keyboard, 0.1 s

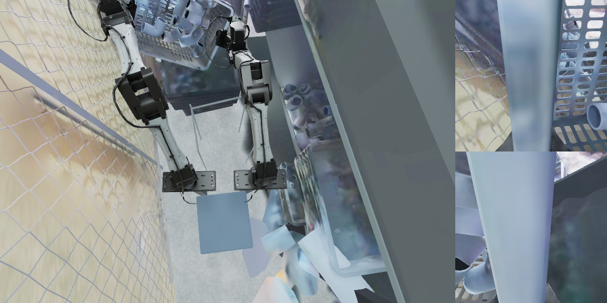R -18 861 778, -47 37 80, 79 59 19, 11. L -370 638 711, -28 43 86, 85 53 2, 11. Camera 1027, 2 97 24, 100 -2 0

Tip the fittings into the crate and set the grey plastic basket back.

R> f5 w3 i2 e1 x11 L> f6 w4 i2 e1 x11
